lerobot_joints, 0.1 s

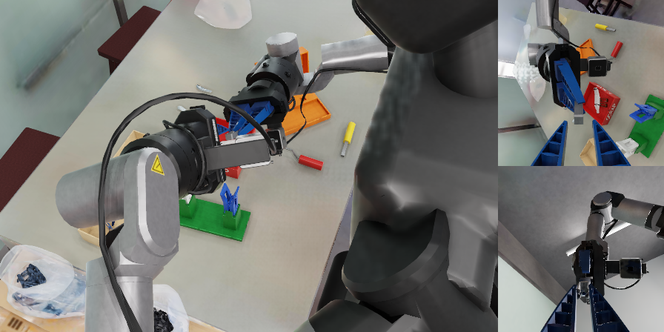R joints -16 -41 24 -82 -150 78 5, 298 -54 298, -1 96 28, -90 -13 42, 12. L joints -50 60 -33 -121 -72 -61 9, 301 -8 328, -8 -80 -59, -43 56 -71, 25. Camera 85 414 937, 22 -53 -82, -92 -38 0
{"right_j1.pos": -16.0, "right_j2.pos": -40.7, "right_j3.pos": 23.6, "right_j4.pos": -81.9, "right_j5.pos": -150.4, "right_j6.pos": 78.1, "right_j7.pos": 5.5, "right_grip.pos": 12, "left_j1.pos": -50.0, "left_j2.pos": 60.0, "left_j3.pos": -33.0, "left_j4.pos": -120.5, "left_j5.pos": -72.5, "left_j6.pos": -60.7, "left_j7.pos": 9.2, "left_grip.pos": 24}

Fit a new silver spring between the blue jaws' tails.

{"right_j1.pos": -16.0, "right_j2.pos": -40.7, "right_j3.pos": 23.7, "right_j4.pos": -81.9, "right_j5.pos": -150.4, "right_j6.pos": 78.1, "right_j7.pos": 5.5, "right_grip.pos": 0, "left_j1.pos": -50.3, "left_j2.pos": 59.1, "left_j3.pos": -33.9, "left_j4.pos": -120.5, "left_j5.pos": -73.7, "left_j6.pos": -60.2, "left_j7.pos": 8.6, "left_grip.pos": 26}
